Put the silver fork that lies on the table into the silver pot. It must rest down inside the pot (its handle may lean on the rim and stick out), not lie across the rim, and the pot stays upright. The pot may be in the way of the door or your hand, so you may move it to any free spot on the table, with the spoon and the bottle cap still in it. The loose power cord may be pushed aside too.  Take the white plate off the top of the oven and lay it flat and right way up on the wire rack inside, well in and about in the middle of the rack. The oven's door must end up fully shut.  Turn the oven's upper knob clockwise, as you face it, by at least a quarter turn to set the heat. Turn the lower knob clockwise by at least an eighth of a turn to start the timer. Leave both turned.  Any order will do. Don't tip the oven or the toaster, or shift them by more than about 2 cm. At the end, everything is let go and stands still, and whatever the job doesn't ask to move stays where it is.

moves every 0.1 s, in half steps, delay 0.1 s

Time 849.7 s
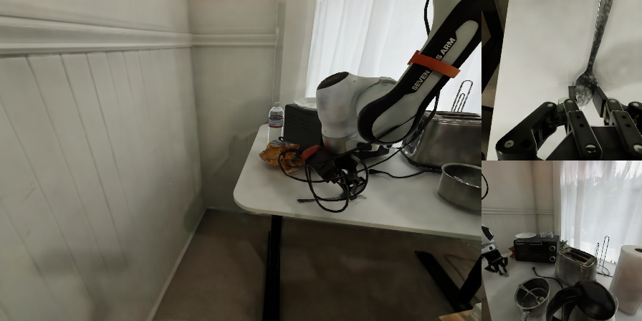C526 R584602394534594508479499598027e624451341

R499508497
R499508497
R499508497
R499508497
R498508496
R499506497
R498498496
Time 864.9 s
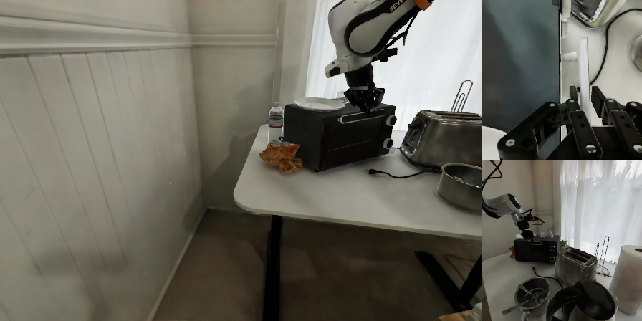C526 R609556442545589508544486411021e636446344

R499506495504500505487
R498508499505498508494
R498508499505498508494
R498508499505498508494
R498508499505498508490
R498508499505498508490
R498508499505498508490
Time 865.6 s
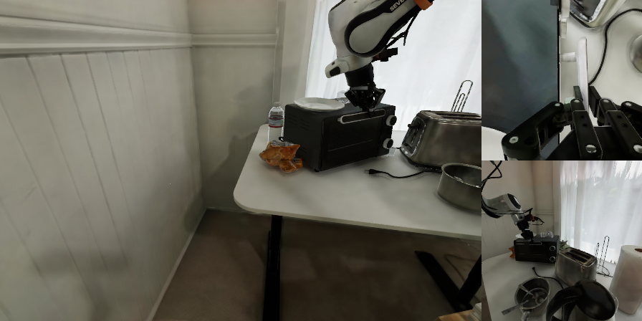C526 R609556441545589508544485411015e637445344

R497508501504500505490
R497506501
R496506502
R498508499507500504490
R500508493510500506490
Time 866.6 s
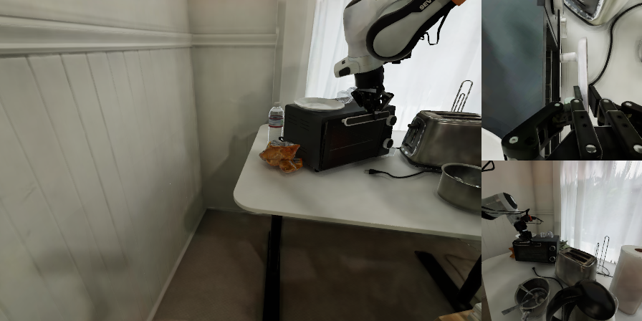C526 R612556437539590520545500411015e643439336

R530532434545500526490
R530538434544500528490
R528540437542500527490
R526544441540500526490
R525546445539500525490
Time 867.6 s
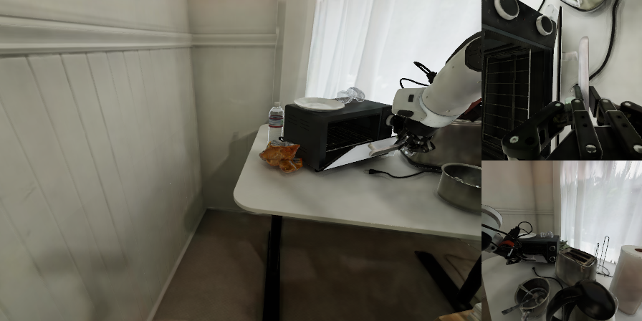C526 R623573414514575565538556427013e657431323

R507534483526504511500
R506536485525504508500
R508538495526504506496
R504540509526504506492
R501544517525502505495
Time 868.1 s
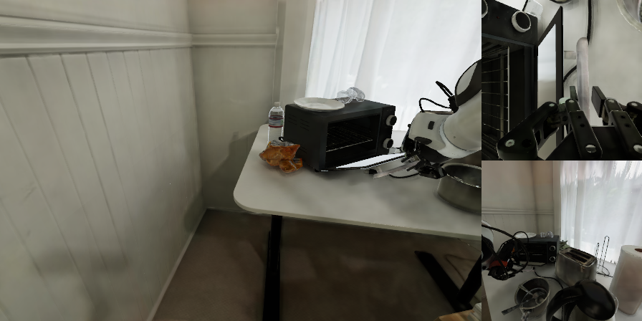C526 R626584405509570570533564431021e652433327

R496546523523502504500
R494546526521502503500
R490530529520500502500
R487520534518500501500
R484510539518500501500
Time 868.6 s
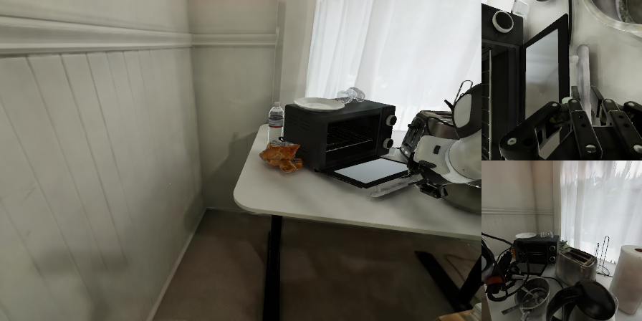C526 R629594401509567574531569434020e644437334

R483500544517500503505
R481492544515498502505
R481488544515498502500
R481484544515498502500
R482484545515500502500
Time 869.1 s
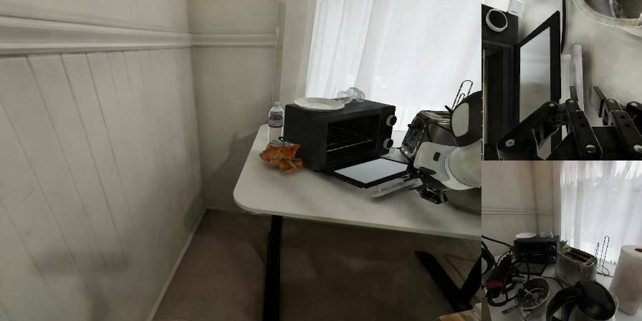C526 R629597401509566574531569435025e641439336

R482484545515500502500
R482484545516500500500
R482484545516500500500
R483484544516500500500
R482484543513500501500
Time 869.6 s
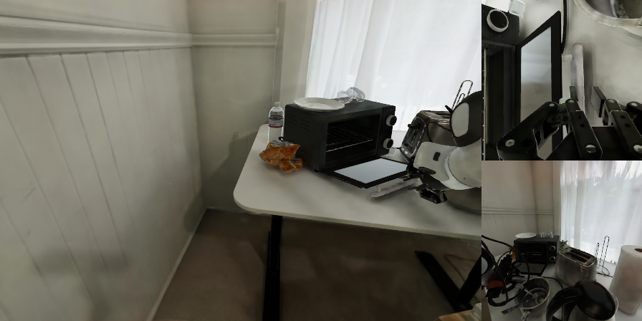C526 R629597401509566575530570435025e641439336

R486486536513500501500
R487486530513500501500
R491486523513500501500
R494486518513500501500
R496486514513500501500
R498484515516498500500
R494482522516498500500
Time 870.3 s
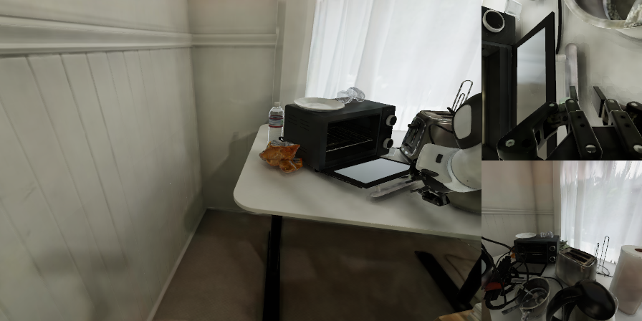C526 R630598399509567574530569434025e641439336

R494480522516498500500
R492480521515498502500
R490478524515498502500
R488476528517500503500
R488476532517500503500
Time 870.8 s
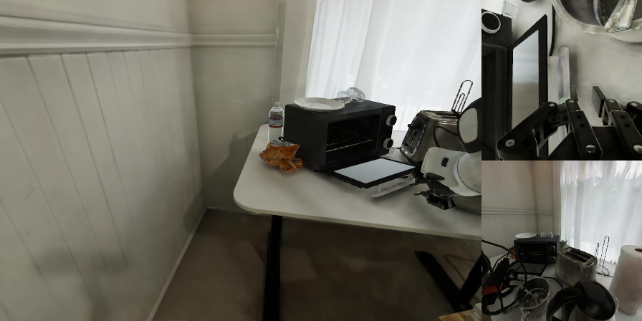C526 R631598397509567574531569434025e640439336

R487476534517498503500
R487476534516498500500
R487476534516498500500
R487476534516498500500
R487476534515498502500
R487476534515500502500
R487476534515500502500
R487476534515500502500
R487476534515500502500
R487476534515498502500
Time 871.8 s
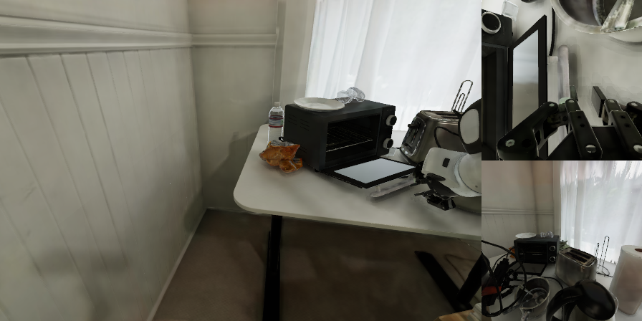C526 R631598397509566575530570435025e640439336

R487478530513498501500
R490484522509498501500
R492488518506500501500
R493488517
R493488517
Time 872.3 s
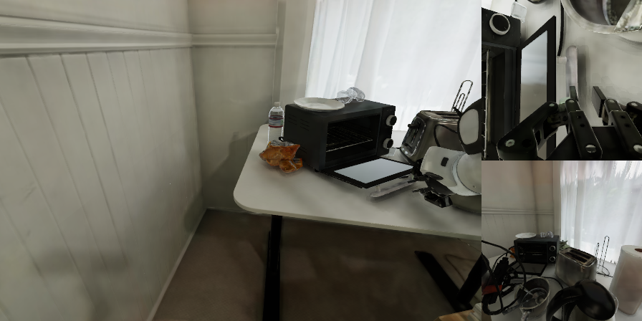C526 R630597399508563577530572438025e640439335

R493488517
R493488517
R493488517
R494490515
R497492510
R499496506
hold
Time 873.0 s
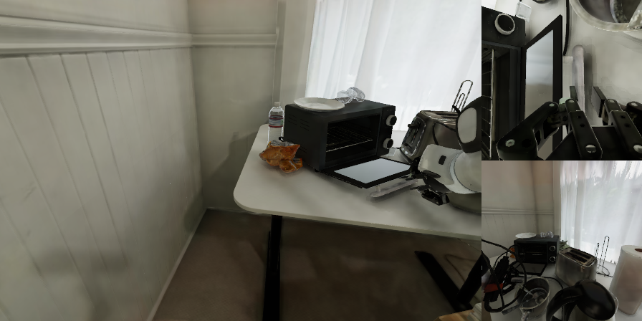C526 R629595400508562578530573439025e640439335

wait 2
R504490498
R504484493
R497456489
R489432484500500500500
R460400493502498501500
R432380501501498505500
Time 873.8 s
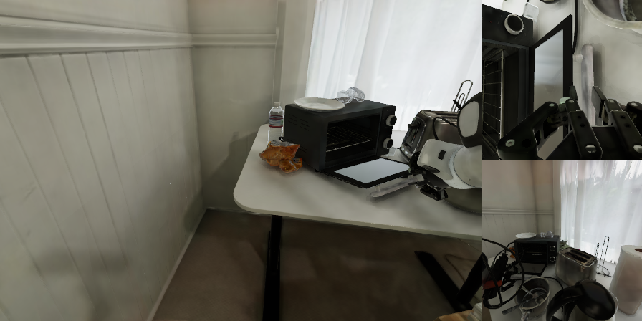C526 R627590401507560580529575441025e644437331

R409370516504496509495
R397370525505494512495
R390378537506492513495
R386388547507492516500
R385402557509490517500
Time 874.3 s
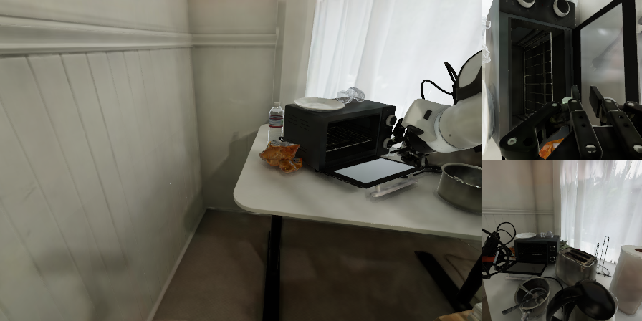C526 R609567407501555584524581447019e656430318

R382412565510490518500
R382426574511490521500
R379438579513488522500
R389460578513488522500
R401482574511488521500
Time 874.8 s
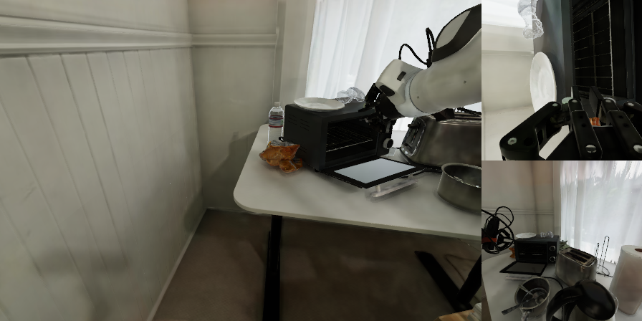C526 R588546420489543590515590459019e657430316

R423504559505490515500
R443516545503492511500
R462522529500494504500
R475522518
R487522511
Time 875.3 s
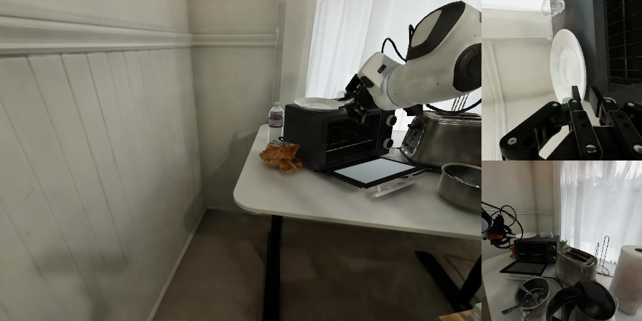C526 R577542429481536591508593464019e651432321

R489520507
R490520506
R491520507
R491520507
R491520507
R491520507
R491520507
R492518505
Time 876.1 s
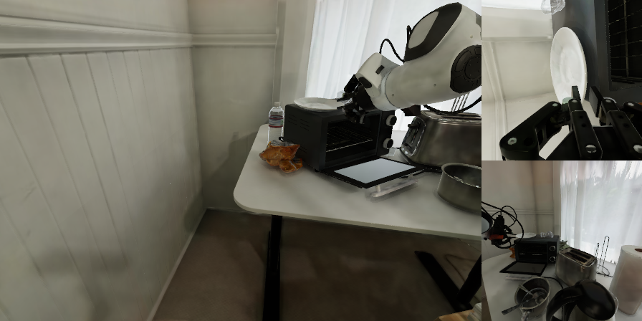C526 R577542429480536591508593465019e650432321

R495516504
R496510502
R499504502
hold
hold
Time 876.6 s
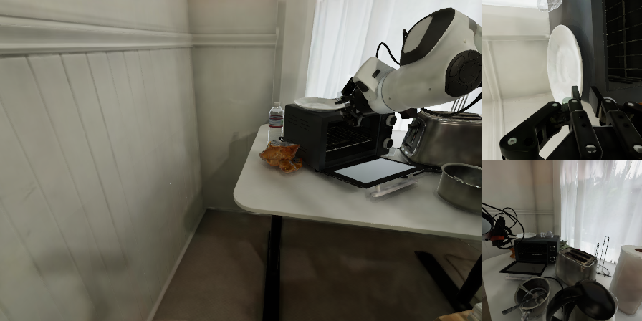C526 R576544430480537591509593464019e648433323

hold
R500504504
R500506512
R496510526
R493516535
R491520543
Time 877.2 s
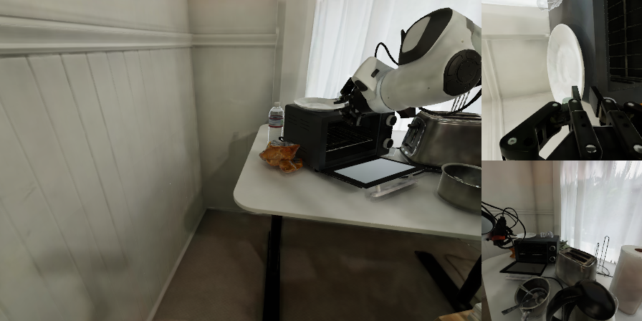C526 R575545431480537591509593464019e647433324

R489524547
R490524545
R491522543
R494516534
R496512526
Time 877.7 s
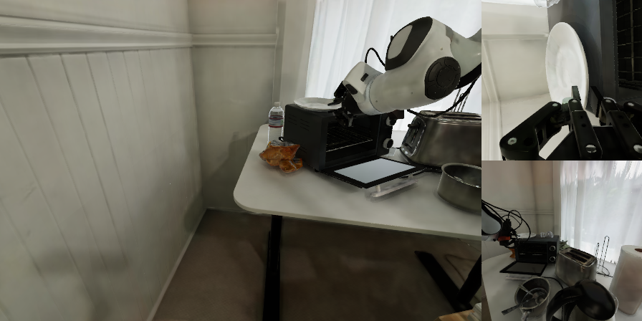C526 R573548438480537591509593464019e643436329

R498508515
R499504509
R501502505
R504502505
R505502503500500500481
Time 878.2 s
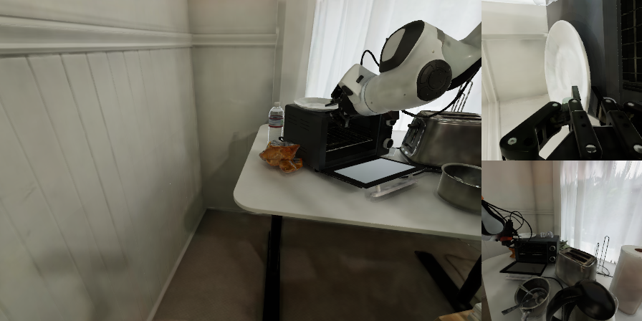C526 R572549441480537591509593464019e641437331

R505502503500502500481
R505502503500502500484
R505500503500502500493
R505500503500502500495
R505500503500502500495
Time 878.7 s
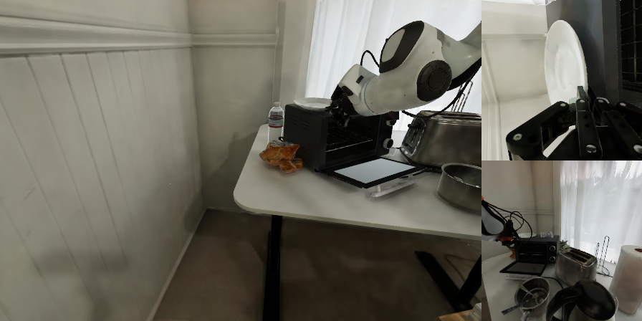C526 R572549441480537591509593464005e641437331

R505500503500502500495
R505500503
R505500503
R505500503
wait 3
R498494496
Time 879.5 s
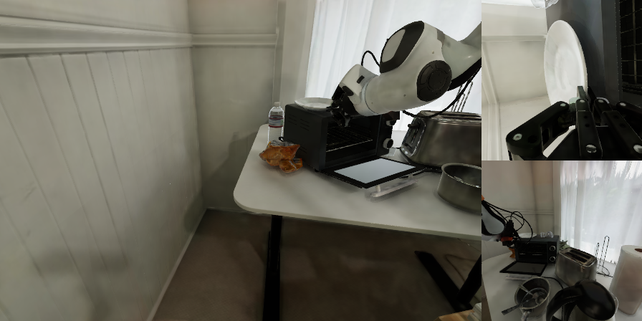C526 R573549441480537591508593464005e641437331

R498490496
R500478493
R502468489
R503460488
R505452487
R507452488
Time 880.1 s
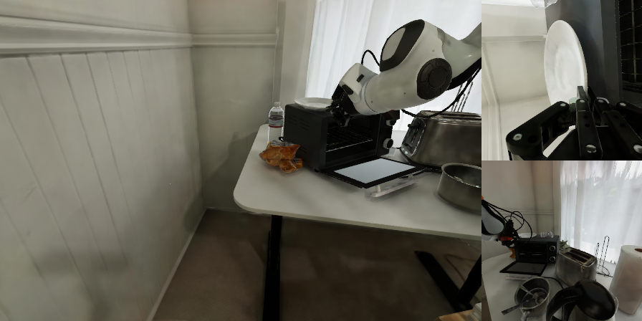C526 R573549441480538590507593463005e641437330

R507456488
R509464489
R510470487
R510474487
R510476487
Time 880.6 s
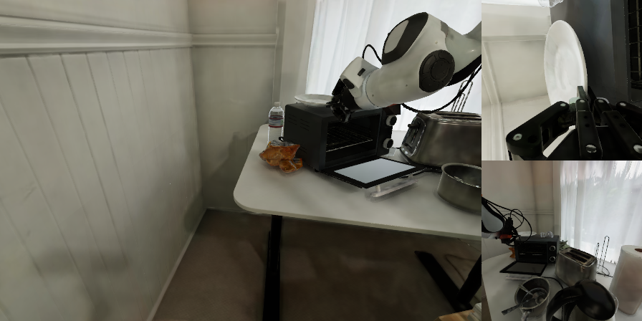C526 R573546441480538590507593463005e643436329

R510476487
R510476487
R510478487
R508482491
R506490494
R502496497
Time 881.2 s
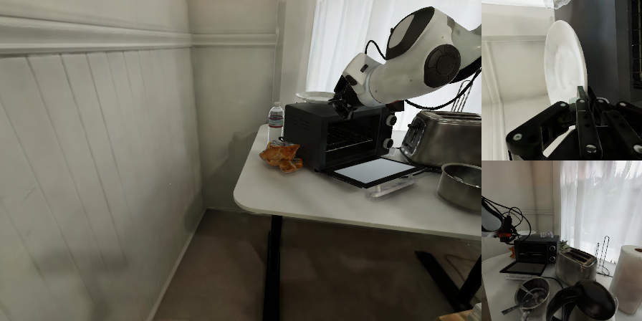C526 R574543440480537591508593463005e645435327

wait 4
R508500486
R516500472
R539498437502502501495
R559494405504504500495
R577490378506508501495
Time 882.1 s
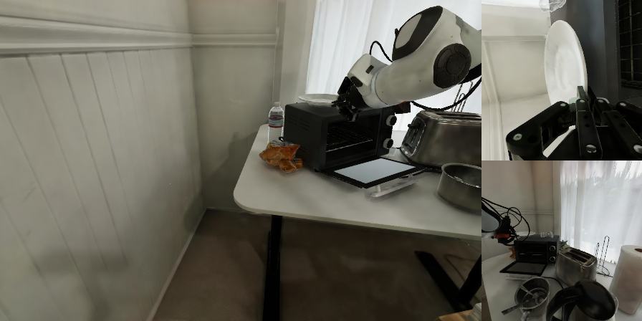C526 R576544435480539590509592462005e648433324

R586484363508508502495
R590480356510508503495
R593476355511508504495
R591486370512508503495
R589494385512508503495
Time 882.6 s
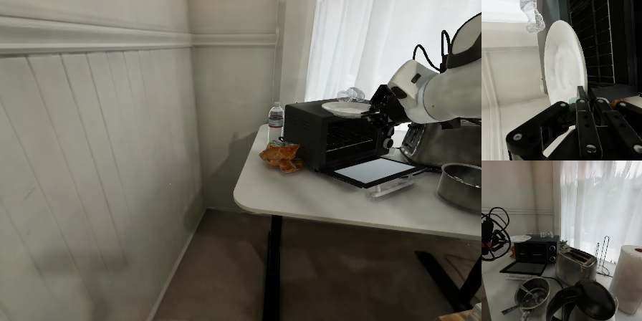C526 R590546410485539591507592461005e660429312

R580530427512510503495
R571560463511512504495
R558594500509514505495
R545620522507514504495
R516622547507510504495
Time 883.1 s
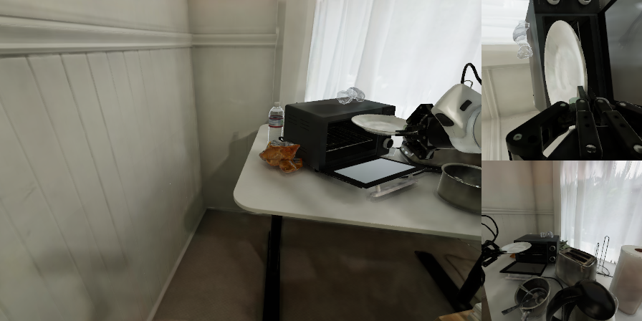C526 R607556397493537593505593464005e664429308

R498620566505506503495
R470592594505502503495
R451568618
R442546633
R437534637503500506495
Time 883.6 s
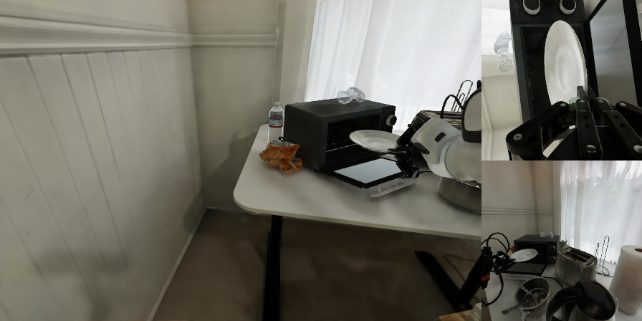C526 R609571407497535594504594465005e644434324

R438532636
R439534631
R440536629
R441536628
R444538614
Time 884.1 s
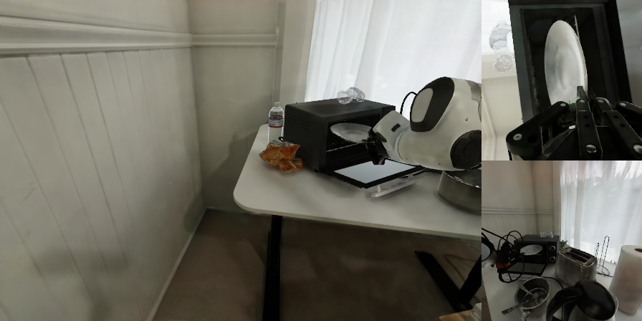C526 R600572429498533594501594467005e636441334

R450538600
R455538585e473550561
R459538573e476546556
R465538559
R468538546497494501495
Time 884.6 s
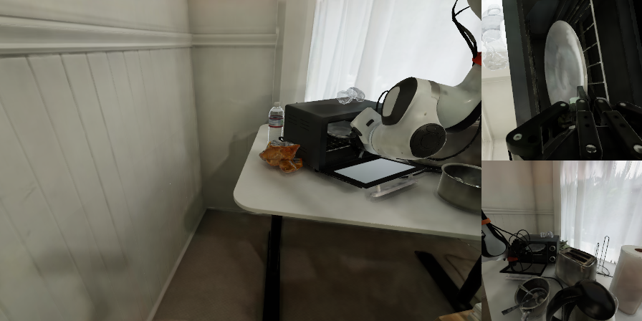C526 R595574443498533594501594467005e632446342

R472538532497494501495
R474536524497494501495
R478534517
R480530514
R483526513
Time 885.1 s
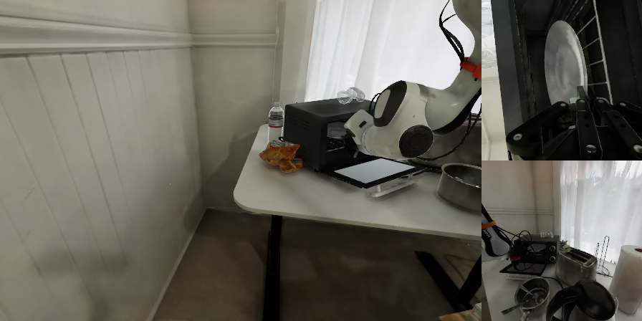C526 R593577447498533594502594467005e630449344

R483524513
R484522511
R487520511
R489516507
R489514507
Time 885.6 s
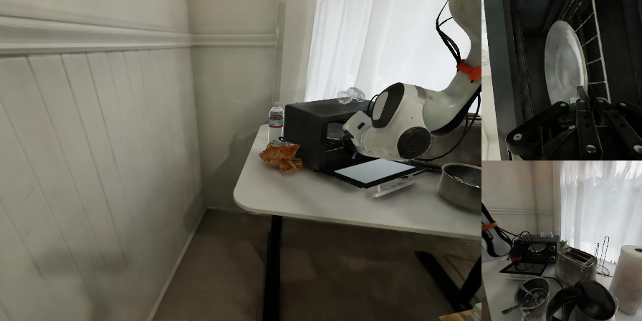C526 R592578448498534594502594466005e629450346

R489514507
R490514506
R490514506
R490514506
R490514506
R490514506
R492514505
R495510504
R498506503
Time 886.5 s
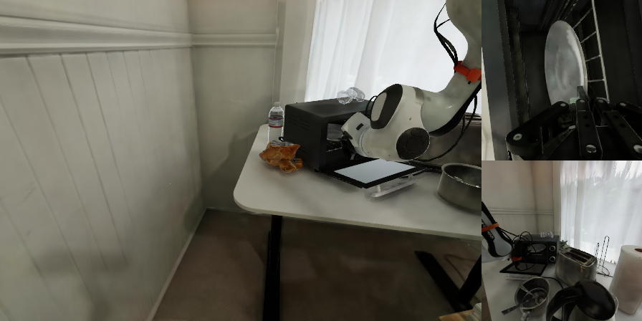C526 R591579448496534594503594466005e629451347

hold
hold
hold
hold
R498502499499500502514
R498502499499500502508
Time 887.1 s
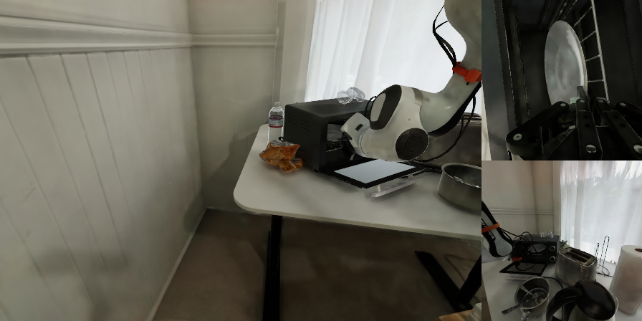C526 R591580449496534594502594466005e629452347

R499502497499500502507
R500504496
R504508493
R504508493
R504508493
R504508493
R504508493
R504508493
R504506493
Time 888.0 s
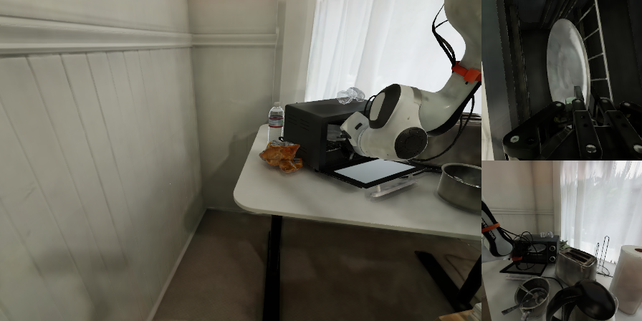C526 R590579449496534594502594466012e629452347

R504504493
R503504495
R502500489
R503498483
R505492468
R505488452
R508480416
R511472388
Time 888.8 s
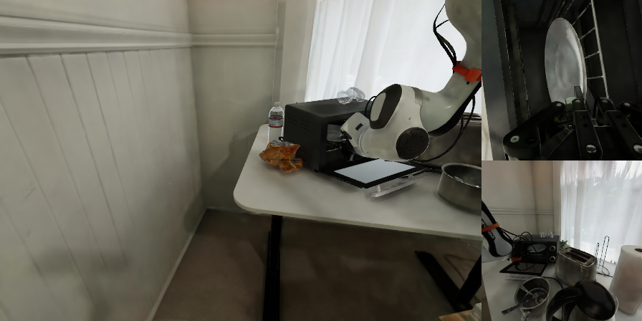C526 R590579447495535594502594465012e629451346

R517466354499502497500
R520462333499502497500
R523460312493502496493
R527458302487502495493
R528462303484502495490
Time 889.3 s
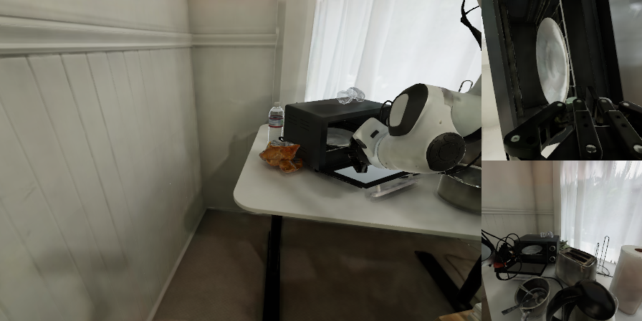C526 R588579422493541591502591459008e632443336

R526468306482502494495
R524496314481504493495
R522522322480504495500
R520550379487504495500
R521568433493504496500
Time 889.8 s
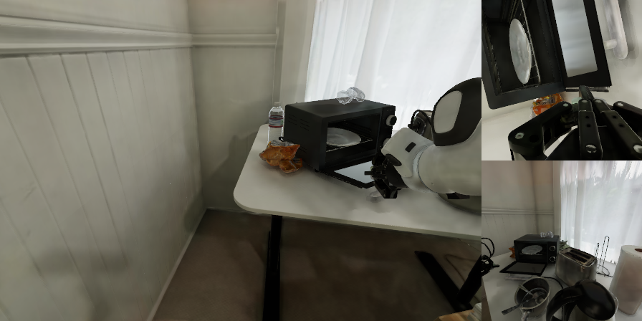C526 R588581386494553585503585447000e636437323

R520572482499506497500
R519574507502506497500
R508560514504504498500
R501546517505504499500
R500526519505504499500
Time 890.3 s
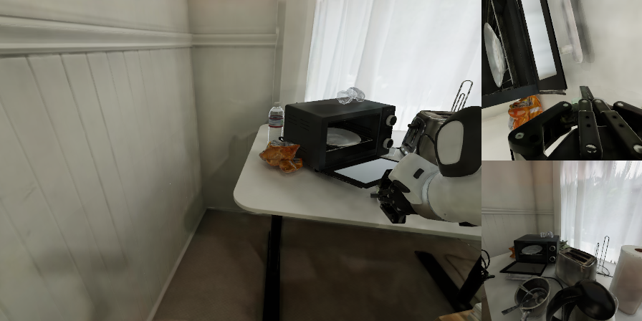C526 R591593380495557582503582444000e628441326

R501510517505502499500
R501500517505502499500
R504496516508502498500
R507494516508502498500
R508494514506502497500
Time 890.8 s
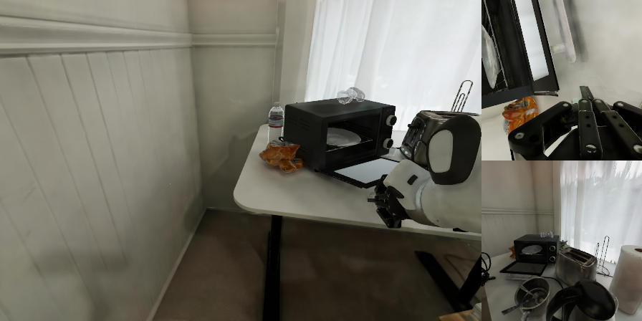C526 R590596380496557582502582443000e625444328

R508496514505502499500
R508496514505502499500
R506496513505502499500
R506496513505502499500
R506496513505502499500
R508496514505502499500
R508496514505500499500
R507496511505500499500
R506496510
R505496508
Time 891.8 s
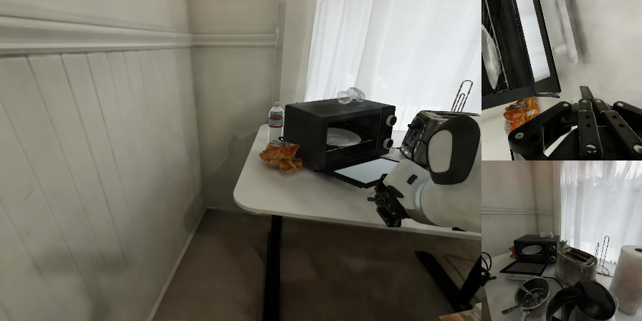C526 R590596381496556583502583444000e625444329

R505496508
R505496508
R505496508
R505496508
R504498505
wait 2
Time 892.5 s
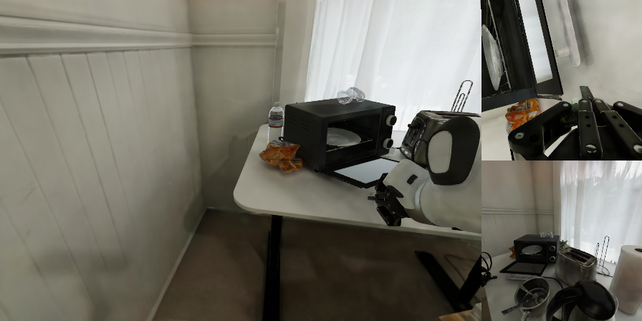C526 R591596382496555583502584445000e624444329

hold
hold
hold
hold
hold
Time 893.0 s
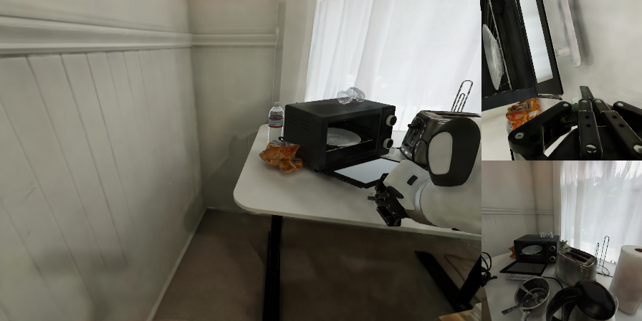C526 R591595382496554584502584446000e624444329

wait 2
R501502510
R500506519
R498514534
R498522547
R496516551
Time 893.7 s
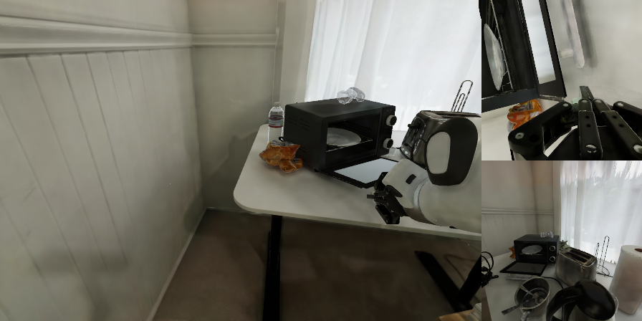C526 R591596385496554584503584447000e624444329

R497506549
R495474536
R490442529
R484414530
R481392535
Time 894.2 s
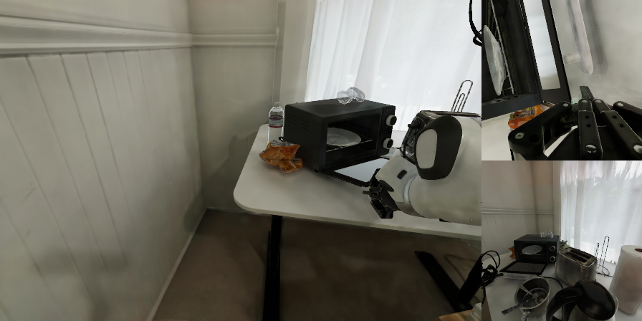C526 R591596391496554584502584446000e625445331

R484384539
R488384540
R491392539
R493402540
R491410543
